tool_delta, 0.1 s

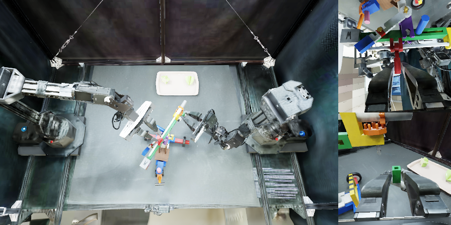R 80 845 373, -81 7 59, 59 -2 81, 16. L -30 722 232, 62 70 -35, 54 -7 84, 12. Camera 974, 1 91 42, 100 -2 0

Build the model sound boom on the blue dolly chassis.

R501490499501503501484 L500500500500500500488
